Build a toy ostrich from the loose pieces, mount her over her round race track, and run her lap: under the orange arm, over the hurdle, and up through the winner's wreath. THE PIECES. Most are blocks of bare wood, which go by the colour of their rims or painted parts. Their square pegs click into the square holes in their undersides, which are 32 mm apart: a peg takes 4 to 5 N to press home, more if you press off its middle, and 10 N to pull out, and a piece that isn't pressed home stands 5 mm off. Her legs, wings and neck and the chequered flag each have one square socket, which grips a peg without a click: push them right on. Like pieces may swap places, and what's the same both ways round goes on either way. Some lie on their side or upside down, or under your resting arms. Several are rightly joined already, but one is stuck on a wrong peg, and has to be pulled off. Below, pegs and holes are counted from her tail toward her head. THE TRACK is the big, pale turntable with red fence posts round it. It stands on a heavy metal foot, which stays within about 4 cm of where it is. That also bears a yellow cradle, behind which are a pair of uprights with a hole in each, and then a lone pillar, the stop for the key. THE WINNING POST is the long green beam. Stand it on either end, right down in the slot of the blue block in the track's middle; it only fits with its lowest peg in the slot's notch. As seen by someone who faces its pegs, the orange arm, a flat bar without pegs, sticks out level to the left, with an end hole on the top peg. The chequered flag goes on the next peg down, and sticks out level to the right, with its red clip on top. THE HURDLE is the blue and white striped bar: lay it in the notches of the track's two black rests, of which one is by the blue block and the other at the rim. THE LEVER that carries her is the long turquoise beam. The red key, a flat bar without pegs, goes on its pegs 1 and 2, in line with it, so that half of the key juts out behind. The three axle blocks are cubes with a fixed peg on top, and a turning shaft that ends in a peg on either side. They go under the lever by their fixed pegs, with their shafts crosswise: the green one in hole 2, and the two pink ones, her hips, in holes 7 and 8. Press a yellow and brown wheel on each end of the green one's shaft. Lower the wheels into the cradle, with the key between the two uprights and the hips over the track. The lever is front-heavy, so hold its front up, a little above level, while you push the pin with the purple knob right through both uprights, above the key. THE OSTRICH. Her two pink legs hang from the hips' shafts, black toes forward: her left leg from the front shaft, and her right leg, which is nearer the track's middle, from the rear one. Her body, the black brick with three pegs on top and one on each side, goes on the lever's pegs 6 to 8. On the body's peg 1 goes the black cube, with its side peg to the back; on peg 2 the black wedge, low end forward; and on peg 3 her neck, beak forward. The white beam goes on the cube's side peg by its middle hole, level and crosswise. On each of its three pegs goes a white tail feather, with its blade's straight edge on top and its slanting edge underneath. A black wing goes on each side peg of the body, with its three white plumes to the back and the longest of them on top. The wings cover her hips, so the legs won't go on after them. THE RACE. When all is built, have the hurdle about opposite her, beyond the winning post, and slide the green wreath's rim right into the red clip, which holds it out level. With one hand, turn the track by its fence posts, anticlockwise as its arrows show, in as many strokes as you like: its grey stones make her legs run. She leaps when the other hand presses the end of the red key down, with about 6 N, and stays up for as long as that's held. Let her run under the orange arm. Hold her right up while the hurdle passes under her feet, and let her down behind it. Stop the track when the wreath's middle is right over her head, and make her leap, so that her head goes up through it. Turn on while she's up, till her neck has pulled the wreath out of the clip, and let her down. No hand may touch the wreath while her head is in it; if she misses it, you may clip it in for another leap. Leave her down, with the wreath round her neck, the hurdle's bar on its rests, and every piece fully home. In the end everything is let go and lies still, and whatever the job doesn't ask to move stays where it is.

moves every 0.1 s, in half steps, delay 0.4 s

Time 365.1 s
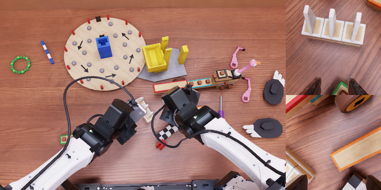C571 R533700308490594534589524461057 L493700298531585542568511428027

R504504511477536517500 L455488442512486504500
R506504511475540518500 L454488445514486503500
R501504508480532516500 L468490467511488500500
R499504509480534516500 L475494479509490501500
R503504507476538515500 L473498480506492504500
